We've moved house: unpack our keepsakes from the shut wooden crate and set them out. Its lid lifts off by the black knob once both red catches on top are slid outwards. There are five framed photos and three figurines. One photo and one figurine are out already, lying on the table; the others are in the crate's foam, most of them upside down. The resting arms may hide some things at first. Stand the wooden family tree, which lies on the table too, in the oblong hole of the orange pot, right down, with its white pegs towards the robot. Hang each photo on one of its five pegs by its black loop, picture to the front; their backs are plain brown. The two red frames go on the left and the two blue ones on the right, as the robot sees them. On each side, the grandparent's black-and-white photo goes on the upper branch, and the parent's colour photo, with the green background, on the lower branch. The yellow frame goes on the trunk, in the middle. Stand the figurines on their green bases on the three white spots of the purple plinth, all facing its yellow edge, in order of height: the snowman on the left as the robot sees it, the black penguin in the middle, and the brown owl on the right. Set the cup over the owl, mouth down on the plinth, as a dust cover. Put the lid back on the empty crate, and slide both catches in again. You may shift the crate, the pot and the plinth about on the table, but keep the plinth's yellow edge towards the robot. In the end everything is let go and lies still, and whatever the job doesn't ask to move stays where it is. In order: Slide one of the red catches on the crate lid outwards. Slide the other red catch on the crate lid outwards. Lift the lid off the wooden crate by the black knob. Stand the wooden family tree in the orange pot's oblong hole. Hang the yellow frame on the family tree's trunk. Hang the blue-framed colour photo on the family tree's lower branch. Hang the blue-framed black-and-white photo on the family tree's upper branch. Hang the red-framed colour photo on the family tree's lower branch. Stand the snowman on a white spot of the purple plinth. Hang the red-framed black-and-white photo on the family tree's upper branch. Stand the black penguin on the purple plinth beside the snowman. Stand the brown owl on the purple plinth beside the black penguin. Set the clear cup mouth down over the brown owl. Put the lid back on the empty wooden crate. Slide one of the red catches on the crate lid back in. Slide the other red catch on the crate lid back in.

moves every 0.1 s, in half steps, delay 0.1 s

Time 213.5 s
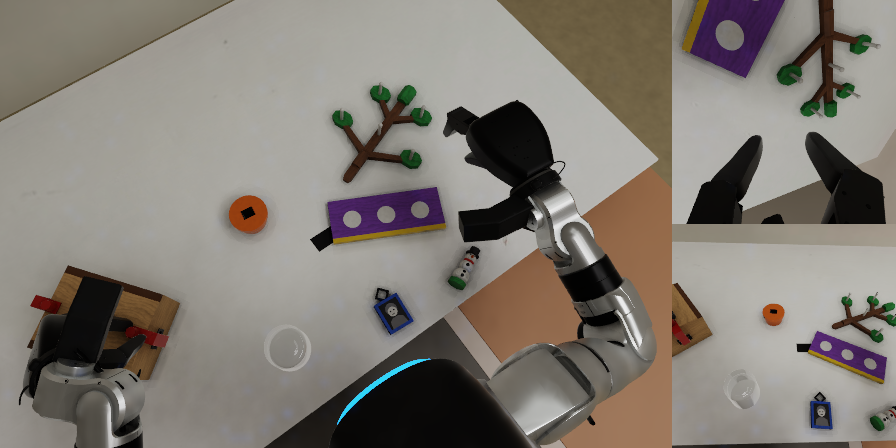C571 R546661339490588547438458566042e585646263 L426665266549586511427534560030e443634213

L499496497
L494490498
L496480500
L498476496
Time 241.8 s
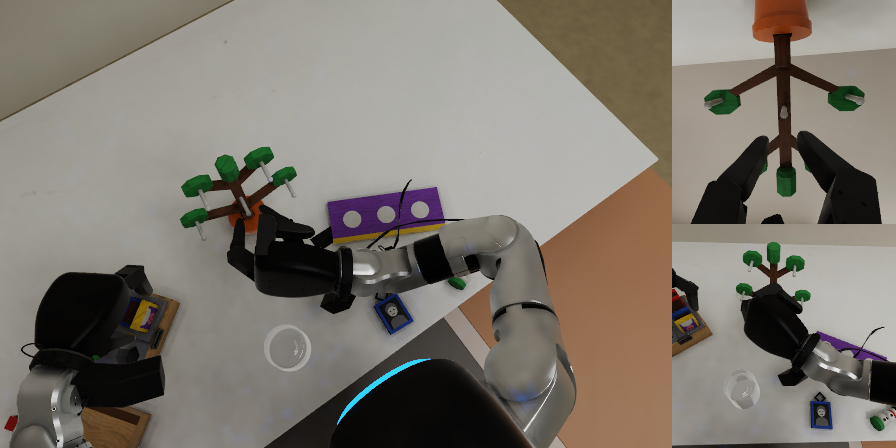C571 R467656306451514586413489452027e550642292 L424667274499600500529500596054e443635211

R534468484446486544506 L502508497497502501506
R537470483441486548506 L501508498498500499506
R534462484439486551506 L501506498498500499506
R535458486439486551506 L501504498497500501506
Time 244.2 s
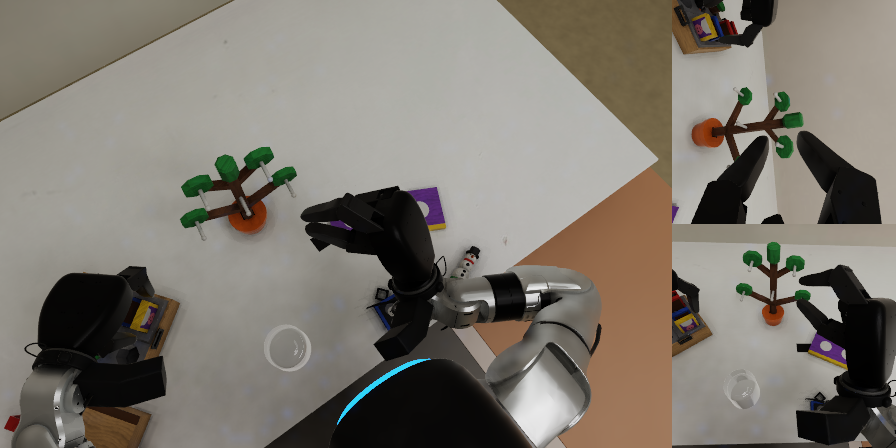C571 R489634298407516532493404528027e572651277 L425668273499600499529501596054e443635211

R499500502500500500506 L500500500500500500505
R499500502500500500506 L500500500500500500505
R500500500500500500506 L500500500500500500506
R500500500500500500506 L500500500500500500506
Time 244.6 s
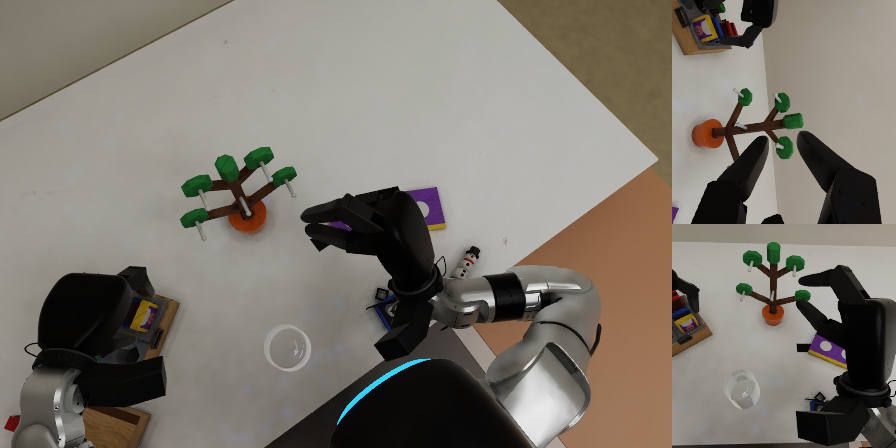C571 R489634298407516532493404528027e572651277 L425668273499600499529501596055e443635211

R500500500500500500506 L500500500500500500505
R499500502500500500506 L500510500500500500505
R499500502500500500506 L500518500500500500506
R500500500500500500506 L498520499501500498506
R500502500500500500506 L498520499498500499505
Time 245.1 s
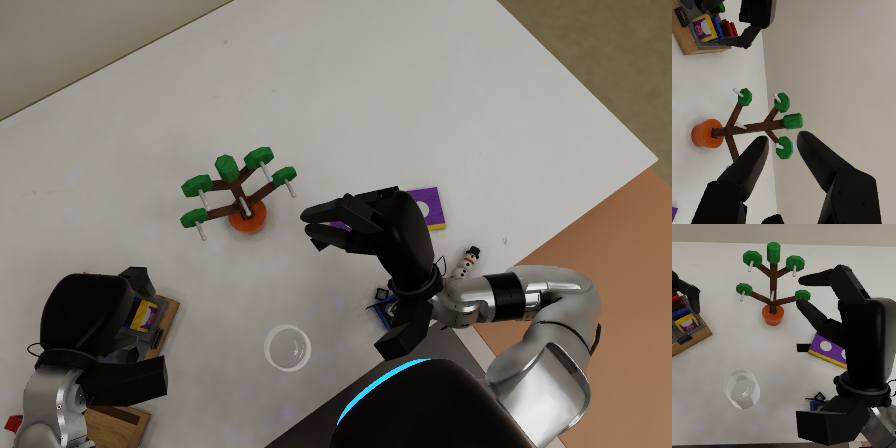C571 R489634298407516532493404528027e571651277 L425670273499600499529501596055e443636211

R500500500500500500506 L500520500498500499505
R500500500500500500506 L500520500498500499506
R500500500500500500506 L500518500501500498506
R500500500500500500506 L501514498500500500505
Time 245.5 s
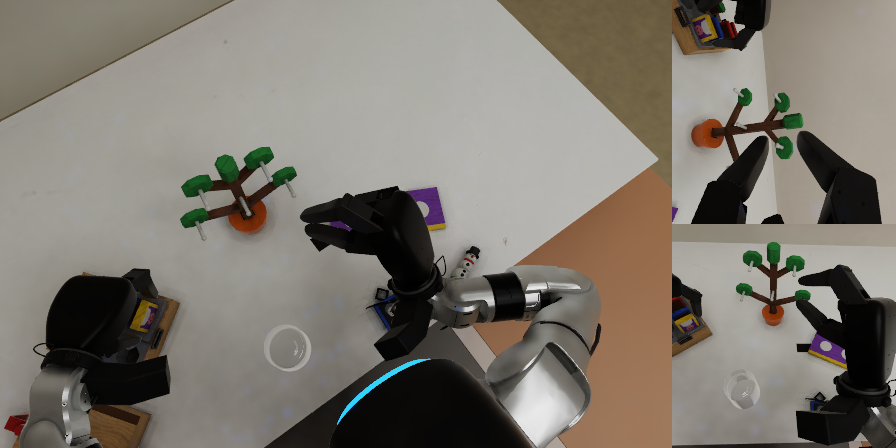C571 R489634298407516532493404528027e571651277 L424674273500600498529502596055e444637212

R500500500500500500506 L501506498500502500505
R500500500500500500506 L502502501500502500506
R500500500500500500506 L502500501500502500505
R500500500500500500506 L502500501500500500505
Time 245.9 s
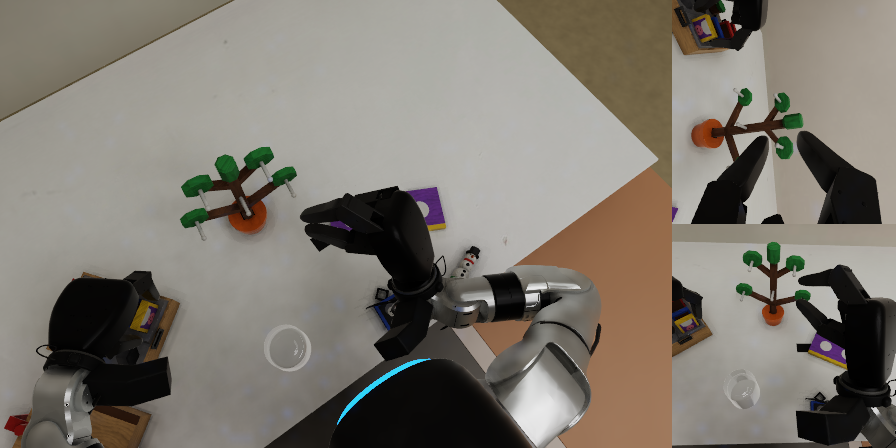C571 R489634298407516532493404528027e571651277 L424675273500600498529502596055e444637212

R500500500500500500506 L501498503502500501506
R500500500500500500506 L501498503502500501505
R500500500500500500506 L500500500500500500505
R500500500500500500506 L500500500500500500506
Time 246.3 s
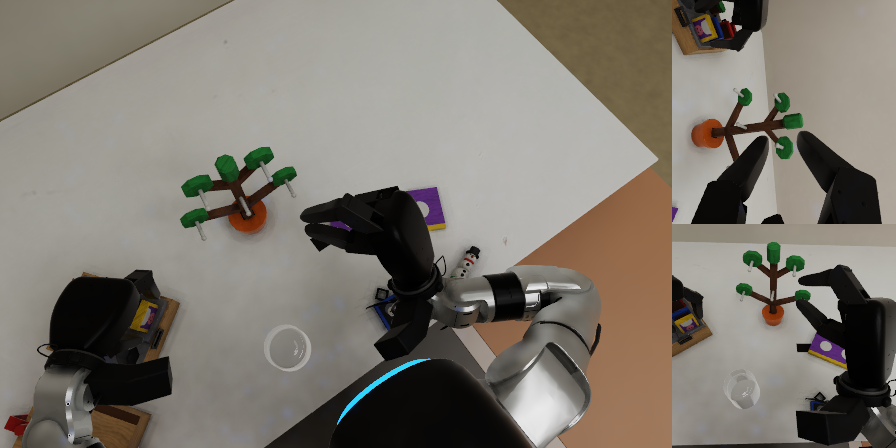C571 R489634298407516532493404528027e571651277 L425674273500600499530501596055e444637212

R500500500500500500506 L498502499500500500505
R500500500500500500532 L498500499500500500478
R500500500500500500532 L498500499500500500479
R500500500500500500525 L500500500500500500486
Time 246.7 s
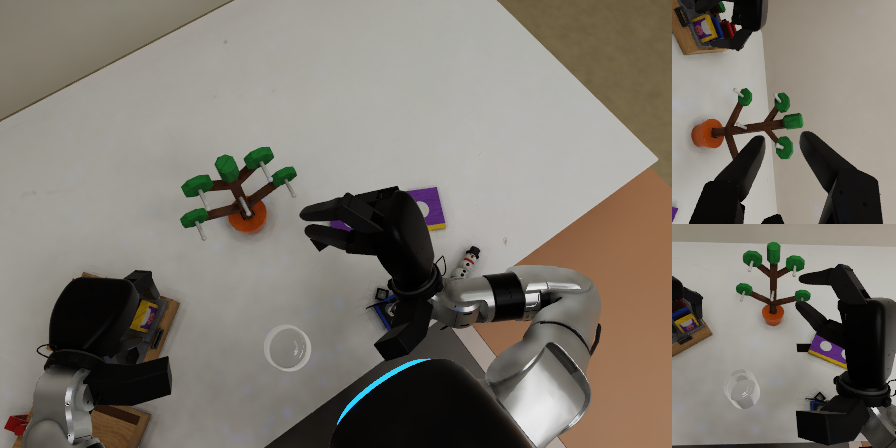C571 R489634298407516532493404528043e571651277 L424674273500600499529501596043e444637212

R500500500500500500517
R500500500500500500512
R500500500500500500509
R500500500500500500508 L500500500500500500507
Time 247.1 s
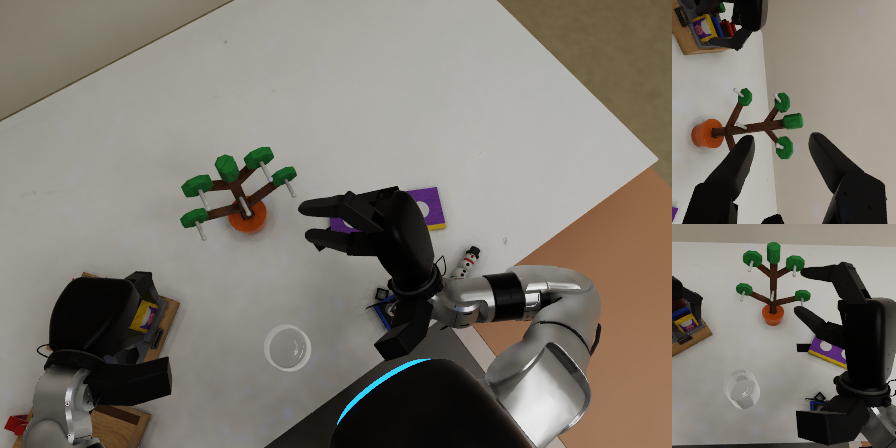C571 R489634298407516532493404528053e571651277 L424674273500600499529501596043e444637212

R500500500500500500507
R500500500500500500506
R500500500500500500506
R503500499500500500506 L500460500
R507500497500500500506 L501420498
R484504506500500500505 L504404500504500498500
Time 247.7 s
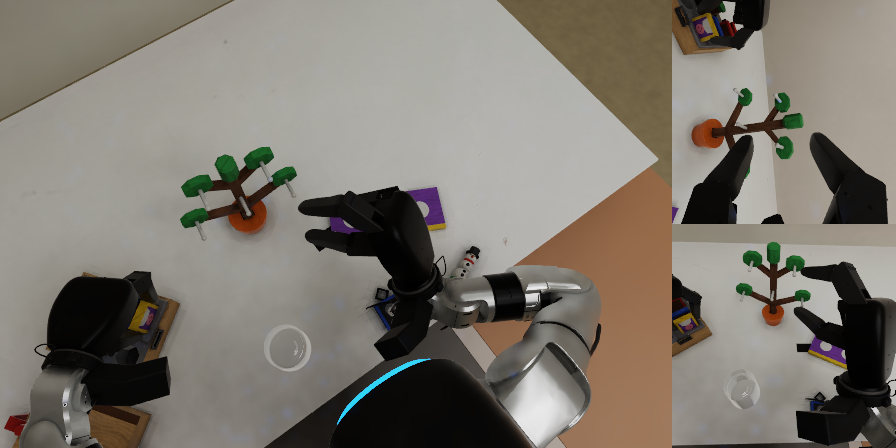C571 R489635298407517532493404528054e570651278 L424669273499600497530503595043e443636212

R461504513499500502505 L507410504509500494500
R464508512500500500505 L522420507524502484500
R486514508499502494505 L531424508538504474500
R498508503500500496505 L551420516556506464500
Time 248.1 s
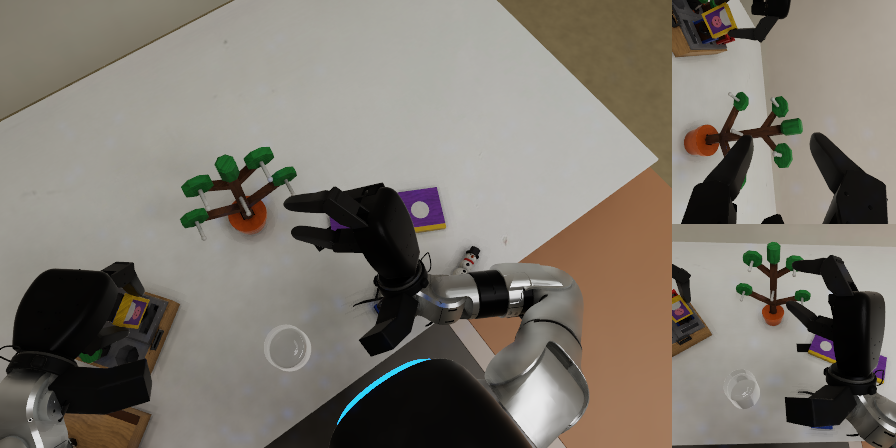C571 R485635299407516532494404528054e567653279 L427656273507600507529491595043e443633209

R500500500501500498505 L564412526567506457500
R500500500500500500505 L583414534576508456500
R500500500500500500505 L592416542578506455500
R500500500500500500505 L605428548577506454500
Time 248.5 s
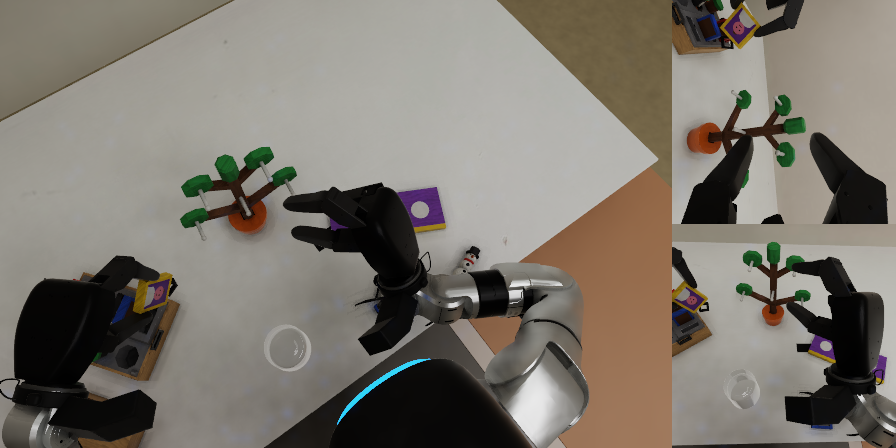C571 R485636299407516532493404528054e567653279 L440646278534583544524447582043e446640204

R500500500500500500505 L610432551576506456500
R500500500500500500505 L620452557572506458500
R500500500500500500505 L628468560568504460500
R500500500500500500505 L619490554555504469500
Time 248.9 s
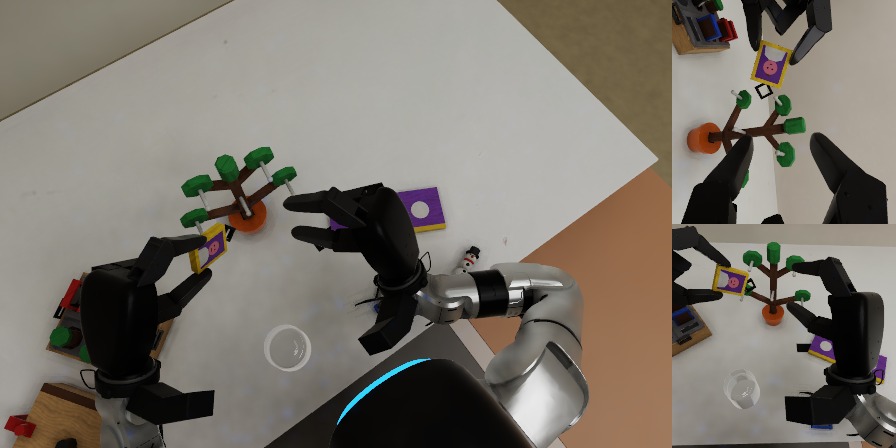C571 R485636299407516532493404528054e567653279 L461636290555541573503412548043e454654208

R500500500500500500505 L608500547544504476500
R500500500500500500505 L568504527525504490500
R500500500500500500505 L539506510510504499500
R500500500500500500505 L517504499502504504500
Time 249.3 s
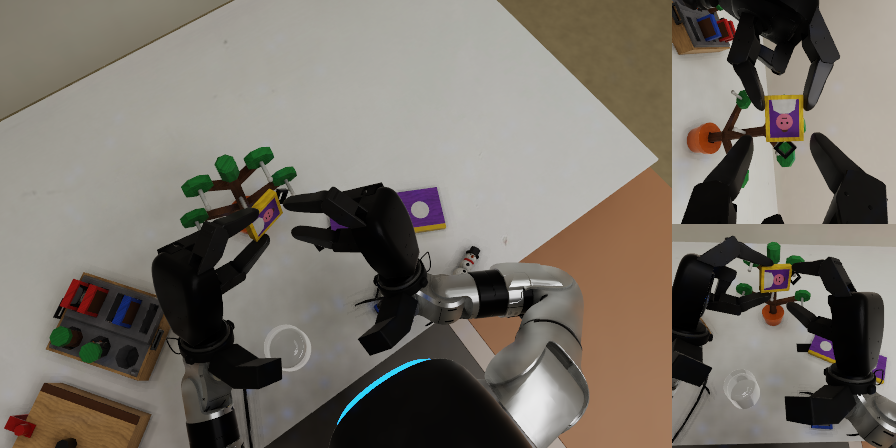C571 R485636299407516532493404528054e567653279 L472637296557521579493405530043e463662216

R500500500500500500505 L515500498
R500500500500500500505 L515500498
R500500500500500500505 L515498498
R500500500500500500505 L513498499
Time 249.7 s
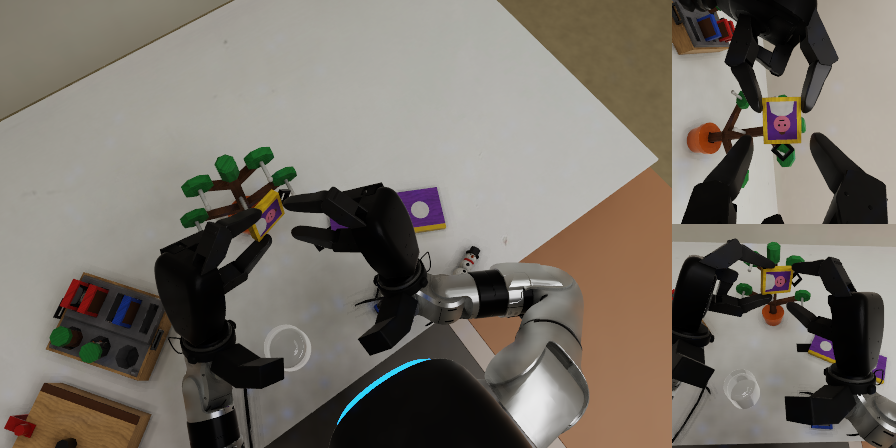C571 R485636299407516532493404528054e567653279 L473637296558521579494405530043e463663216

R500500500500500500505 L508496498
R500500500500500500505 L506498499
R500500500500500500505
R500500500500500500505
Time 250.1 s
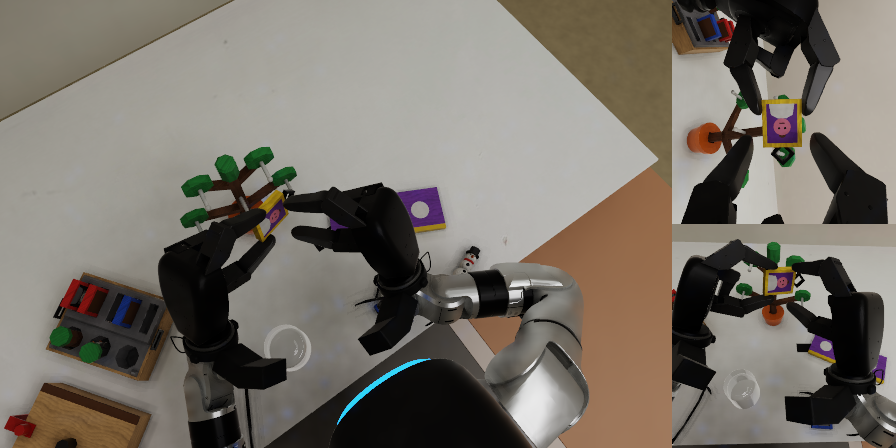C571 R485636299407516532493404528054e567653279 L474636296559521578494405530043e463663216

R500500500500500500505
R500500500500500500505
R490502505503500499505
R484506511504500498505
R484508511504500498505
R486508508501500498505
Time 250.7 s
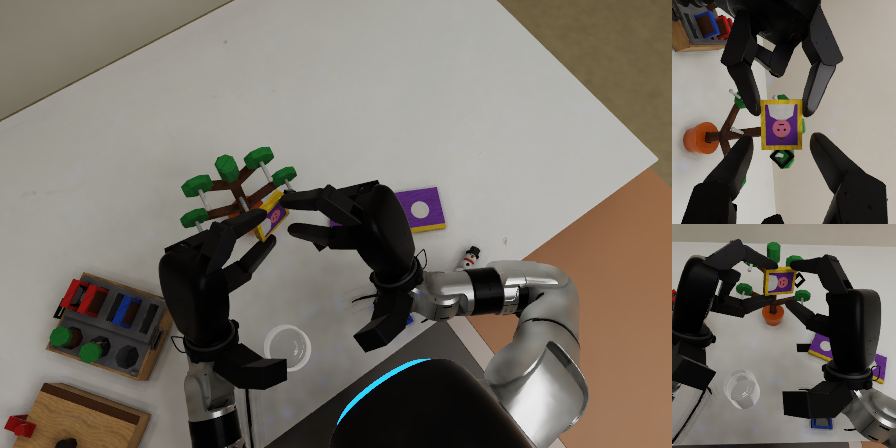C571 R483636301407517533492404527054e565653280 L474636296559521578494405530043e463663216

R484504506500500500505
R482502505500500500505
R482502505500500500505
R484504506500500500505
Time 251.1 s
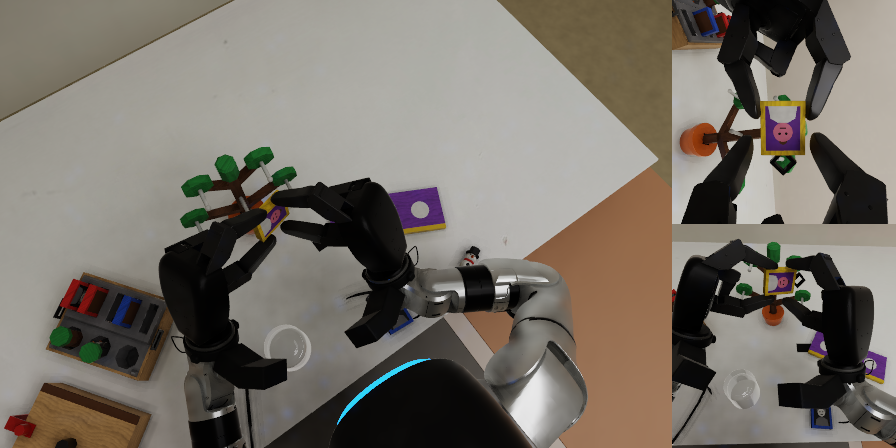C571 R480637302407517532492404527054e563654280 L474636296559521578494405530043e463663216

R484504506501500498505
R491502504501500498505
R494500501500500500505
R497500501500500500505
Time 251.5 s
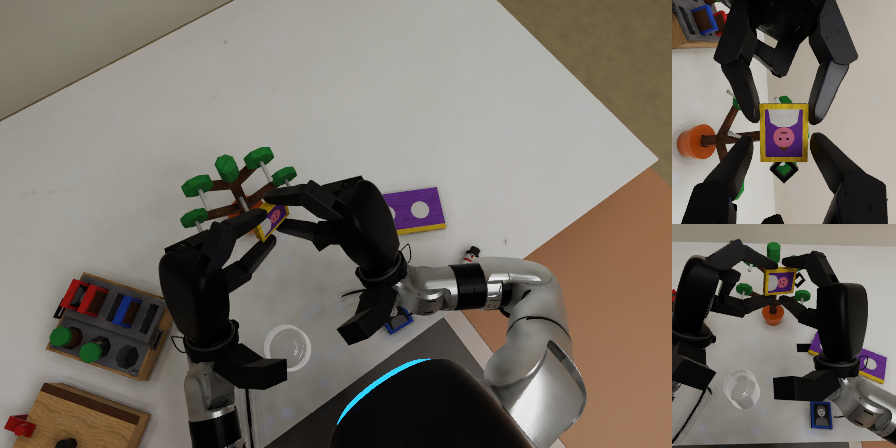C571 R478637303407517533491404527054e561654281 L474636296559521578494405530043e463663216

R497500501500500500505
R498498499502500501478
R498498499502500501478
R500498500502500501486
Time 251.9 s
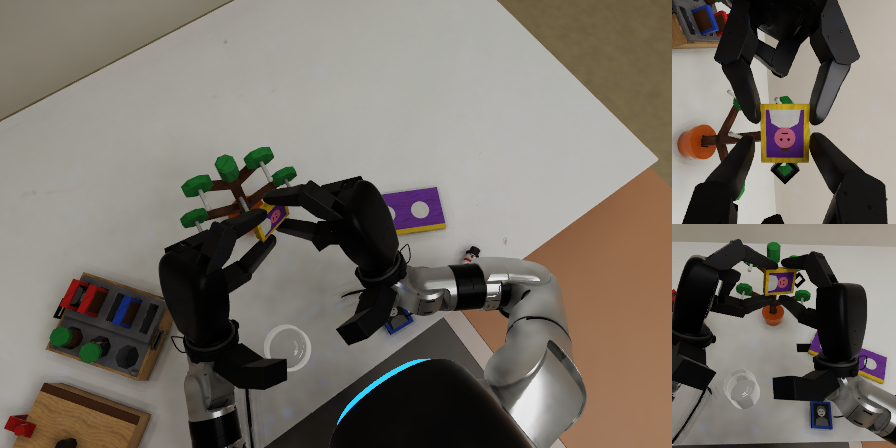C571 R478637303407517533492404526043e561654281 L474637296559521578495405530043e463663216

hold
hold
hold
R498500499500498500506
hold
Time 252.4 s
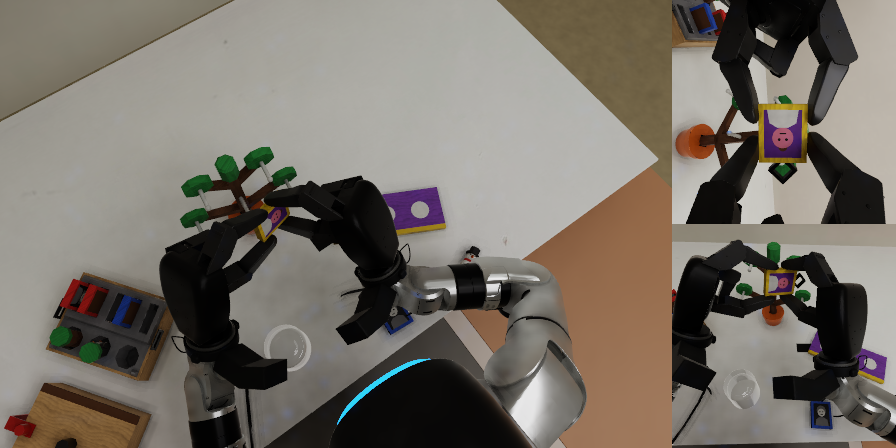C571 R478637303407517533492404526043e561654281 L474637296559521578495405530043e463663216

hold
hold
hold
L499500502500500500524
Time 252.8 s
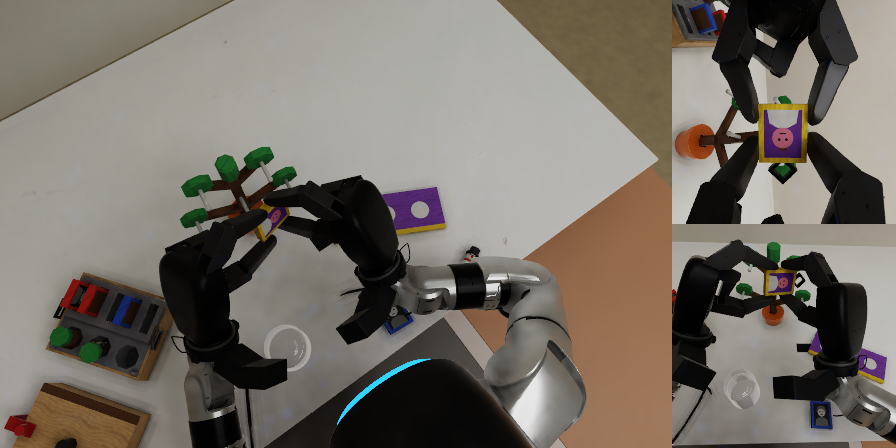C571 R478637303407517533492404526043e561654281 L474637296559521578495405530043e463663216

L499500502500500500524
L499500502500500500516
R502498504 L500500500500500500512
R502498504 L500500500500500500509
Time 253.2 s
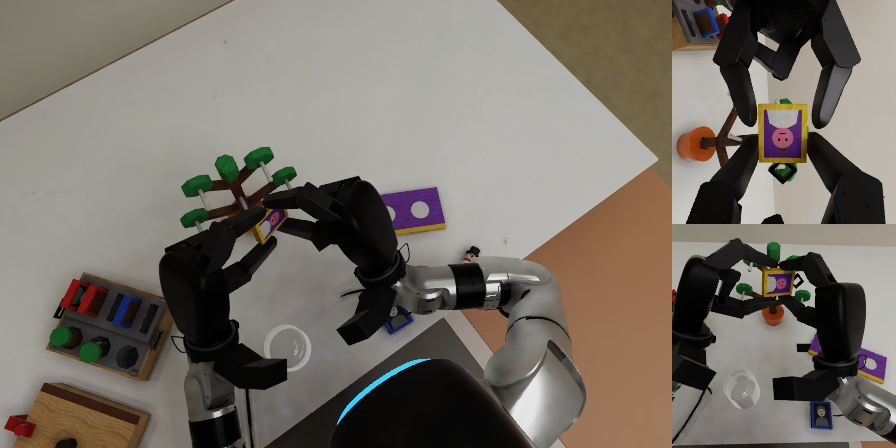C571 R478637302407517531491404526043e561654281 L474636296559521578495405530052e463663216

R502498504 L500500500500500500507
L500500500500500500507
L500500500500500500506
L500500500500500500506
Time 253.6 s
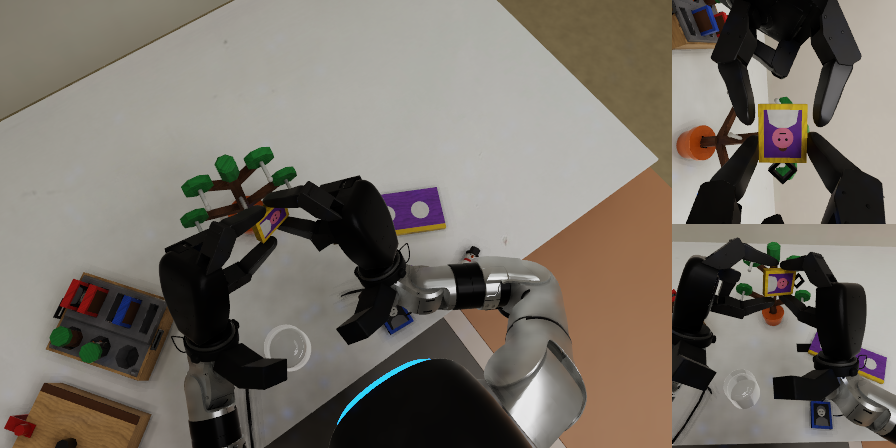C571 R478638303407518533491404525043e562652282 L474636295559521578495405530054e462662214

R509504508517500487500 L480494475499500502506
R517508518533500474500 L461488449499500502506
R518520521552500459500 L457486442497498505506
R514530519559500455500 L464484449495498508506
R506544513564500451500 L466494450481492523506
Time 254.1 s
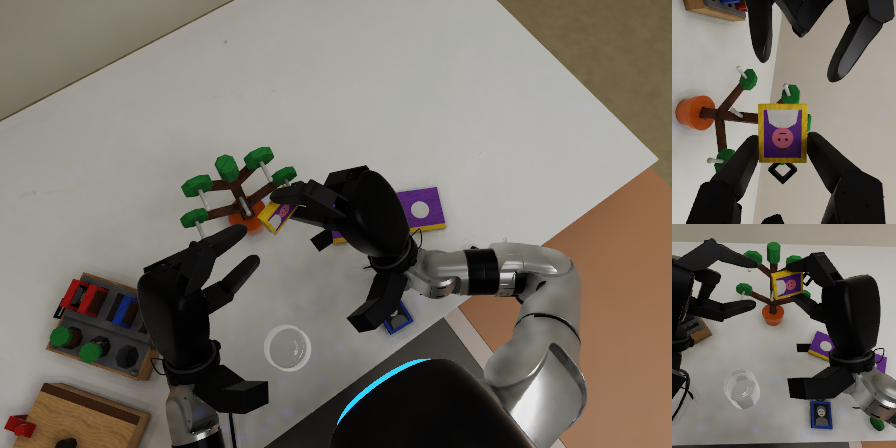C571 R481640306412526539472404500043e565647284 L468635288558525578497406533054e459659207

R496552510564502451500 L463502446469484537506
R486562503565504449500 L455510448461478551505
R482568503567506450500 L447514452457478556505
R475578498569506451500 L436522459456476558506
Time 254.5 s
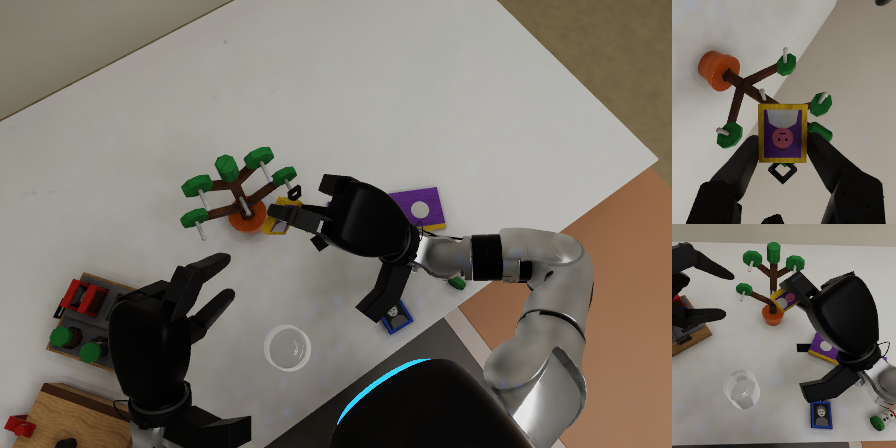C571 R479649306420533550446424465043e565643287 L461638278539557572518418555055e455651196

R468584491569506454500 L430528465455474557506
R460588484567508457500 L420536473455474559505
R456588484565508461500 L411544479454472561505
R464564494549506472500 L403554486454472561506
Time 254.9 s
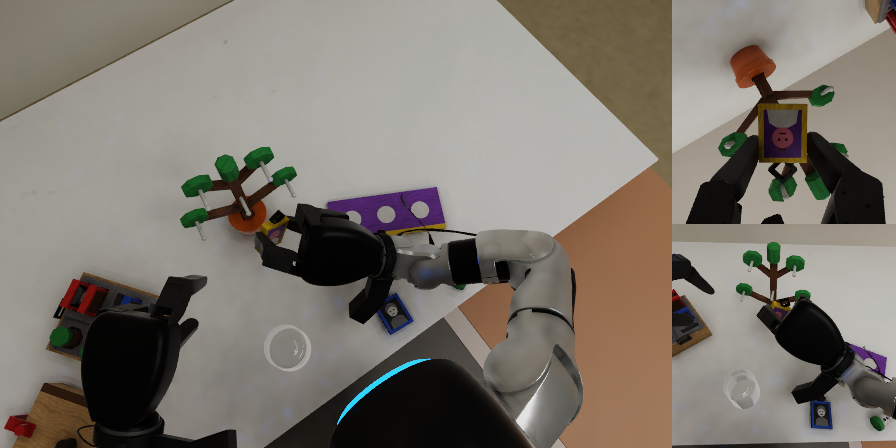C571 R471663302430530565429459442043e558646288 L450645273506583555535447577055e451641190

R475542506532506483500e469522492 L395562490454470561505
R477522525517504492500e473514495 L388572500453470560505
R470510540509504496500 L385580505453470560506
R479504537 L400578505460474548505
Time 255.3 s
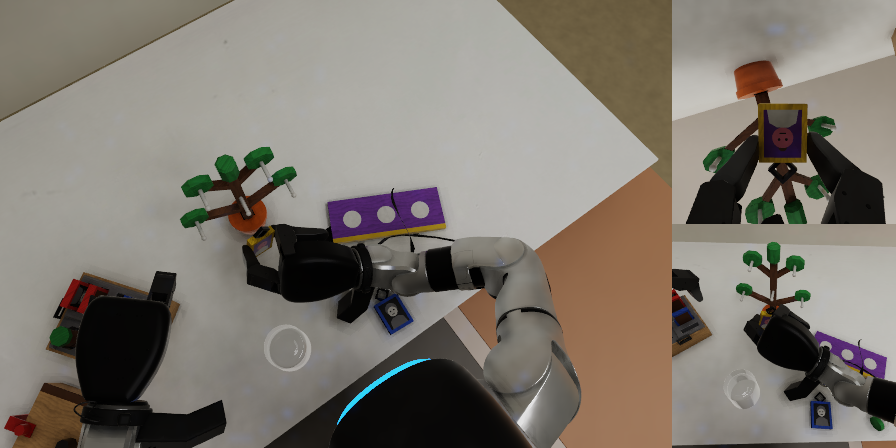C571 R466669303432525569427474437043e552649287 L434655274468590530537482591055e448636194

R491500522 L415574500468478536505
R500498512 L430570498480484520506
R499496509 L436566500490488512505
R498496506 L456540495496492507505
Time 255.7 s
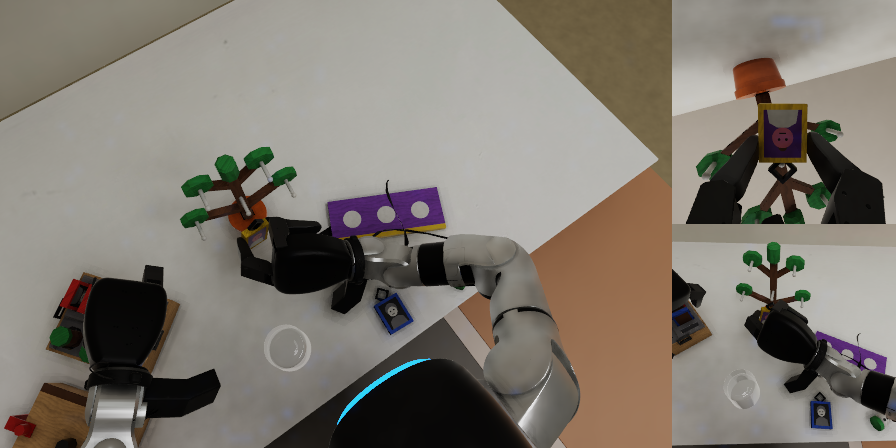C571 R465670305433525570426475437043e550650288 L424668275454587515531500595055e446638200

R497496508 L471514493497494505506
R498496506 L482496495500496504505
R500496504 L483492496502496504505
L483490496502496504506
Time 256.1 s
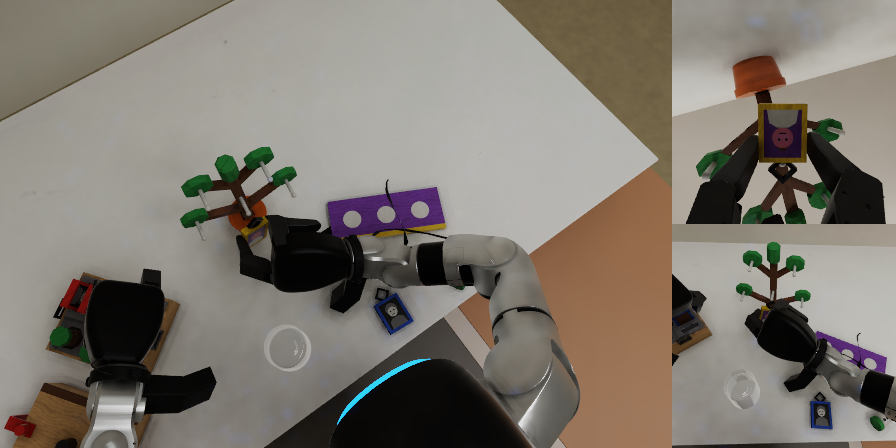C571 R465669306433525570426474438043e550650288 L422671275453587513531502595055e446639201

L485490498502496504505
L486492496501496503505
L489492498501496503505
L494496498502498501505
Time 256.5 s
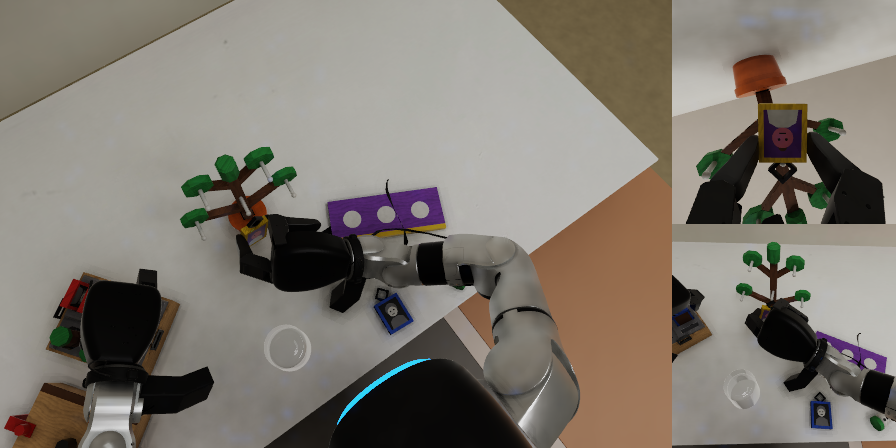C571 R465669306433525570426474438043e550650288 L421670275452587513530502596055e446639201

L496498500500498500505
L498498499500500500505
L498500499500500500505
L502500501500500500505
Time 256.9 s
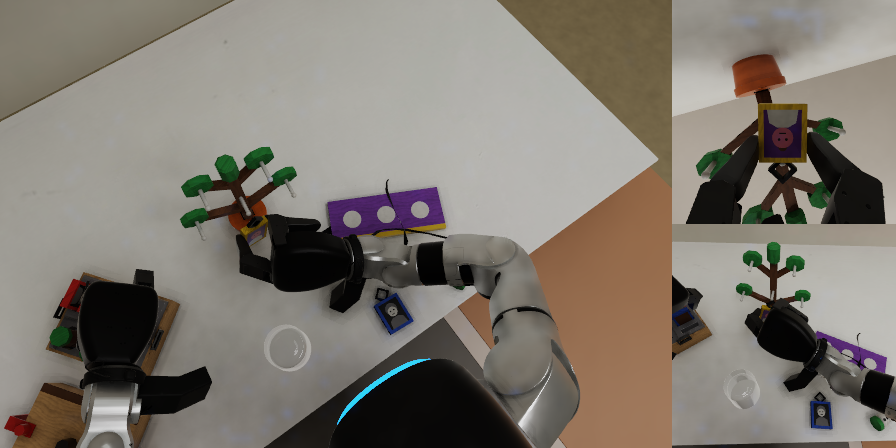C571 R465669306433525570426474438043e550649288 L420670274451586513529502596055e446639201

L502500501500500500505
L502500501500500500505
R497500505491500499500 L499506502501502498505
R494498510483502496500 L494512501501500498505
R488500516485502498500 L492516502501500498505
R488502516492500497500 L493516503500502500505
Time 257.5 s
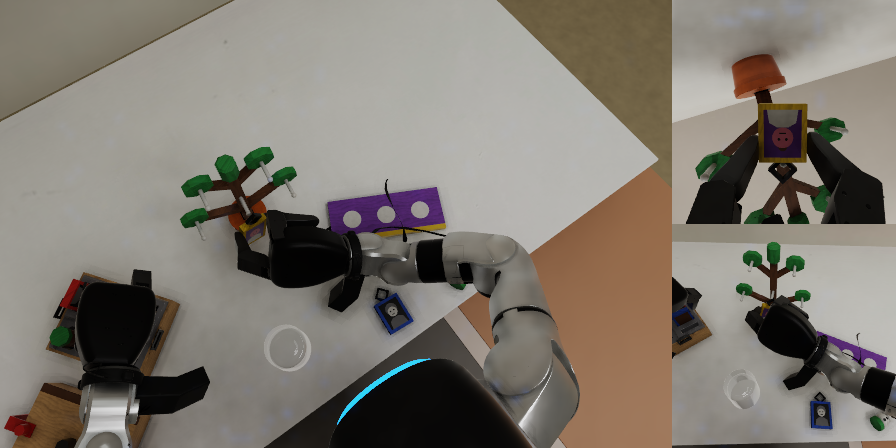C571 R464668307434530569425471441043e549649288 L419671274452587513528501596055e446639201

R488506519 L496514502500502500505
R492506512 L499510502498502499505
R494504510 L499512502498502499505
R494502513 L498514503498502499505
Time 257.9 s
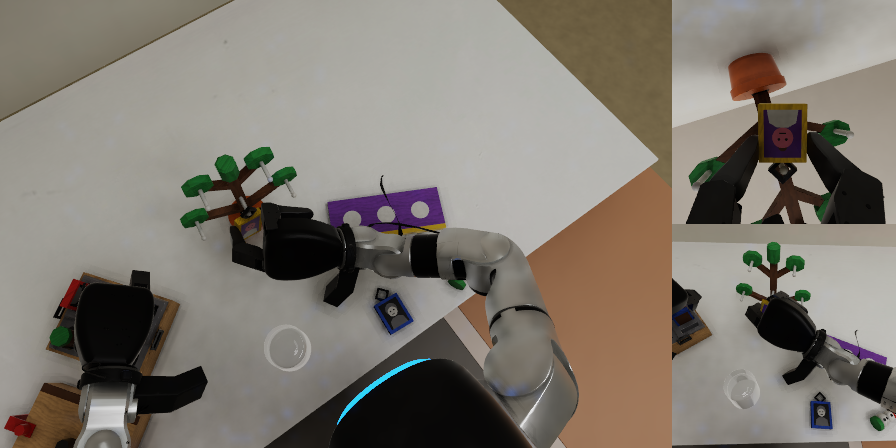C571 R462669310434531569425471441043e547648289 L418672275452587514529501596055e446640202

R493502515 L496518502500500500505
R493502515 L496516502500500500505
R495502511 L496510502500502500505
R497502505 L499508502498500499505
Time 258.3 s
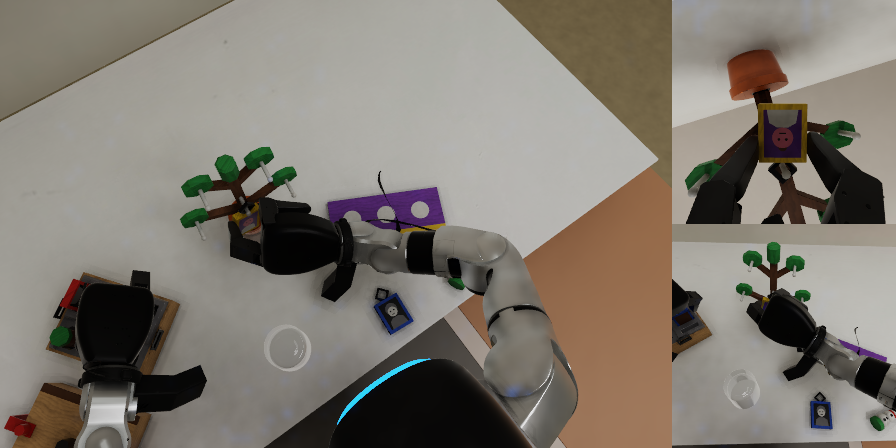C571 R461669312434531569425471441043e546648289 L417675275452587514528500596055e446641203

L503506502498502499505
L504504500500502500505
L503504499500502500505
L502502501500502500505
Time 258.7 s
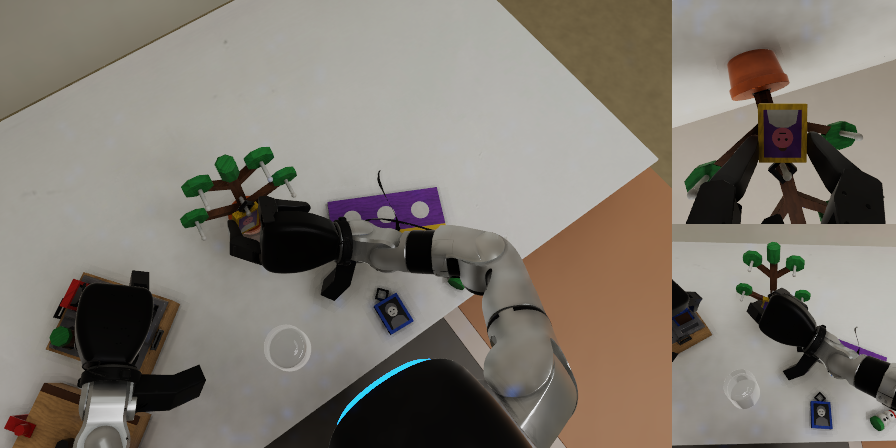C571 R461669312434531569425471441043e546648289 L417675275452587514529500596055e446641203

L503502499497500501505
L501504498497500501505
L502500501500500500505
L502500501500500500505
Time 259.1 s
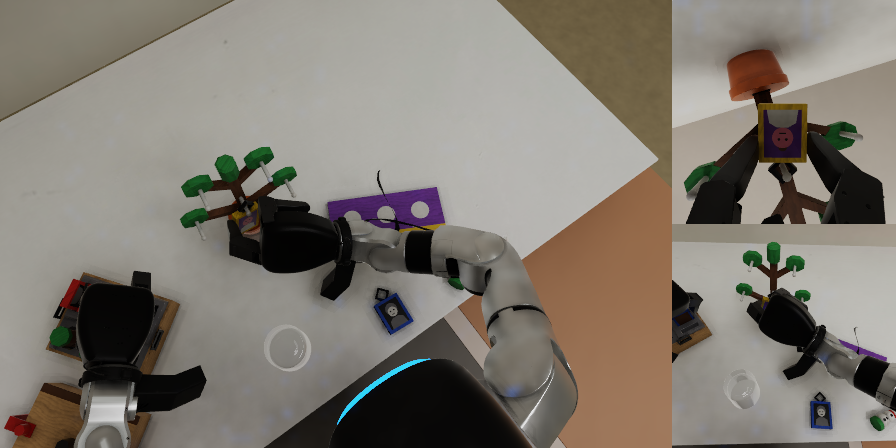C571 R461669312434531569425471441043e545648289 L417675275452587513529501596055e446641203

L499498502500500500505
L500498500500500500505
L500500500500500500505
L500500500500500500505
L500500500500500500505
R500500500500500500523 L500500500500500500478
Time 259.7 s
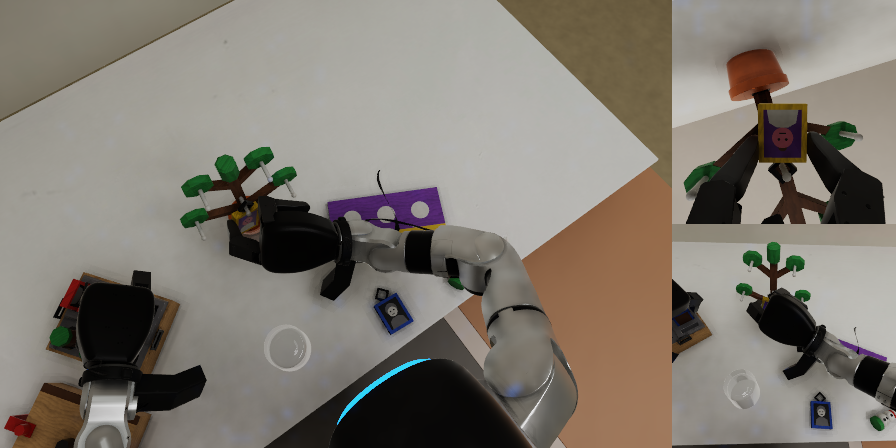C571 R461669312434531569425471441043e545648289 L417675275452587513529501596055e446641203

R500500500500500500523 L500500500500500500478
R500500500500500500515 L500500500500500500486
R500500500500502500511
R500500500500502500509
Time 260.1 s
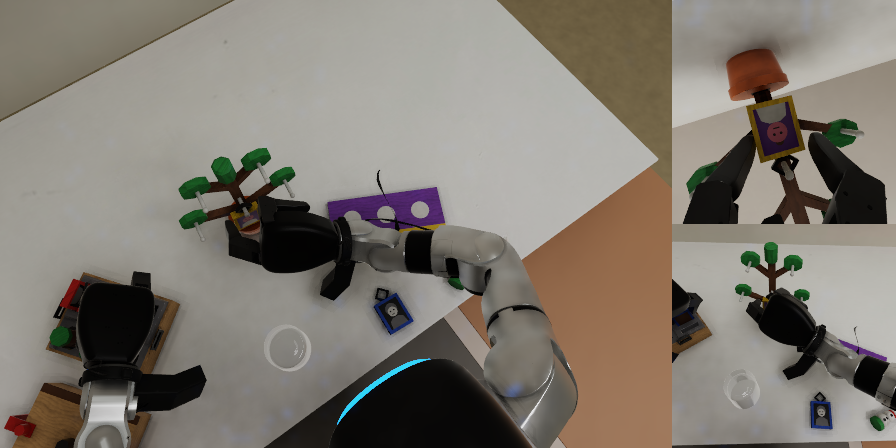C571 R461669312434531569425471441052e545648289 L417675275452587513529501596043e446641203

R500500500500500500508
R501500498500500500507 L500500500500500500507
R501500498500500500506
R501500498500500500506
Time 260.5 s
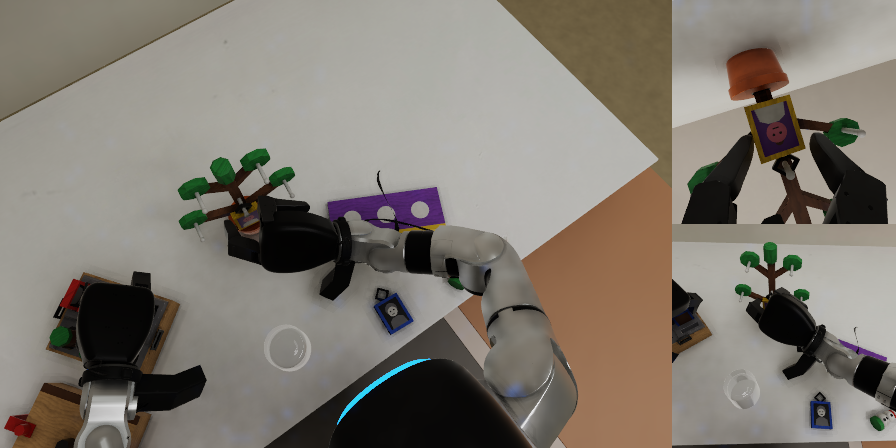C571 R461669312434531569425471441054e547648289 L417675275452587513529501596043e446640203

R523492479500500500506 L500462500
R544482457500500500506 L500424500
R543474447497496501505 L502408501502500497500
R529472447493494500505 L501416503504498493500
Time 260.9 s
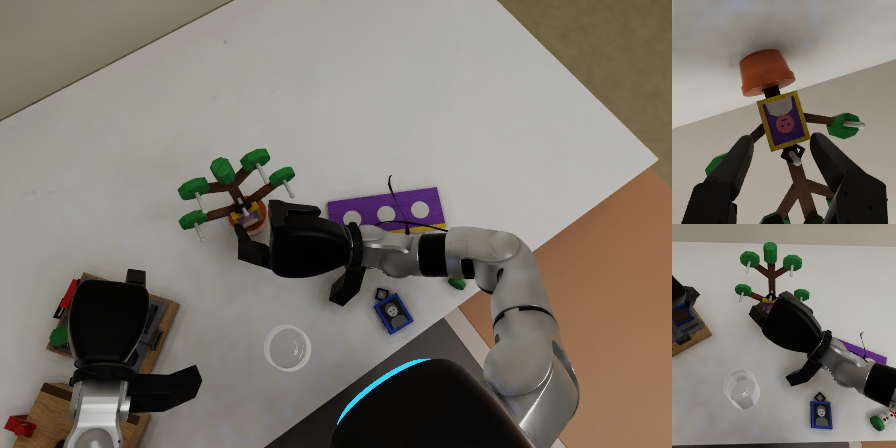C571 R467667308435532569424470442054e552646289 L417666275452587512529502596043e445637203

R516466460477490495506 L502446501508492479500
R511460471465488492506 L499464497510486469500
R507446471444482488505 L498476496513478449500
R505434470431478485505 L496478495516470434500
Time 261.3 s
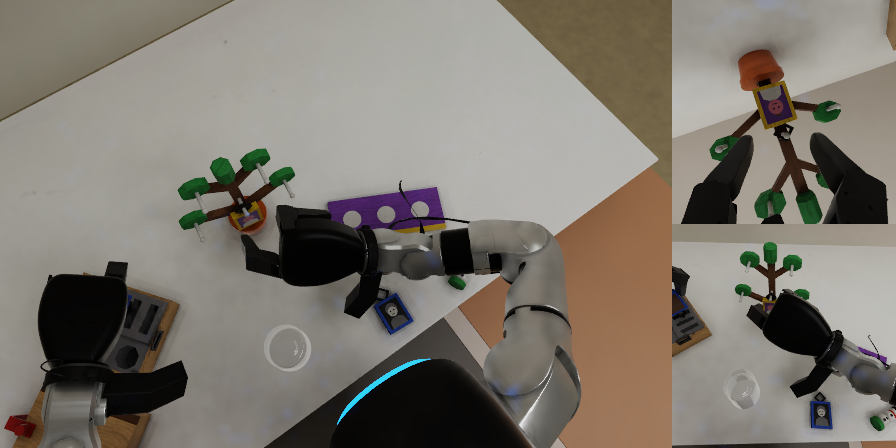C571 R470659303433546559426464444054e558640291 L418659275466593513522494597043e444635203

R505432465423476484505 L504482498515470424500
R505436463420474485505 L513486499513472420500
R507440467420476485505 L524490499509476418500
R509442475421478483505 L533494500506480419500
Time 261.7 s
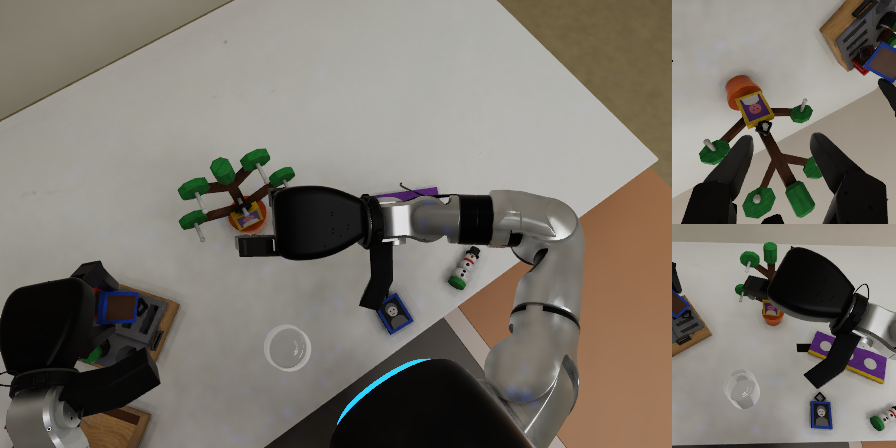C571 R470648298434572522428448453054e558630294 L420658274510598517498483599043e444637205

R511444479423480484505 L546494503505486418500
R510444480421480486505 L552492504503490417500
R508446479420478487505 L561486505501496416500
R507446481420478487505 L566484504501500416500
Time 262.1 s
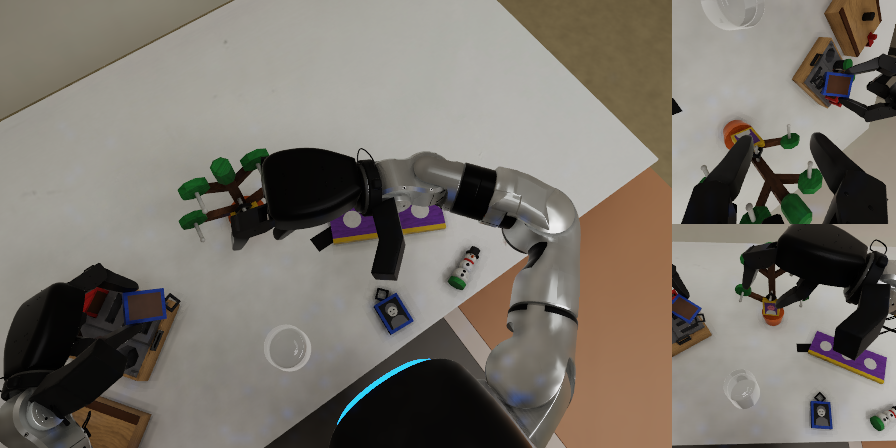C571 R472640293443579479427439470054e555626296 L429658275555581520483488598043e445640207

R510452485421480486505 L572480503503506417500
R509456486423482487505 L574476502503510417500
R509462486425482488505 L578470500502514418500
R509466486429482488505 L578466497502518418500
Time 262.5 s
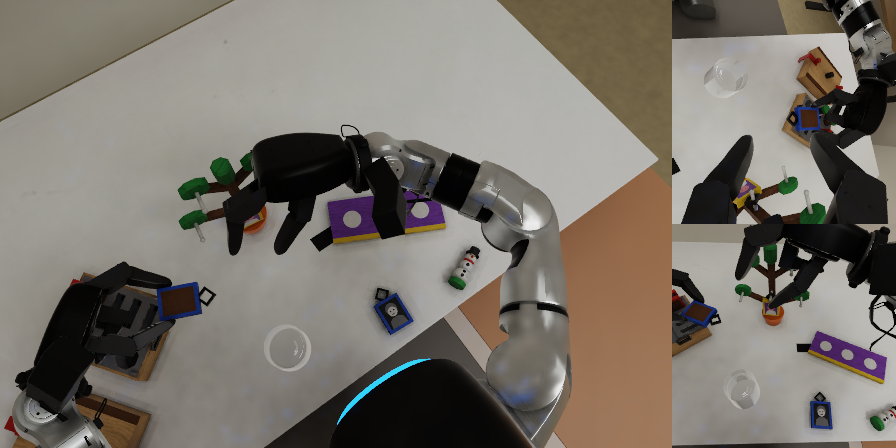C571 R473634289457566439423438488054e550627296 L442654275588544517483495598043e446644209

R505478489444488491505 L579460495504522419500
R500488488461494494505 L577456494507526422500
R491502477478498498505 L574452492509530423500
R485514464488498500505e498524496 L571450488512532422500
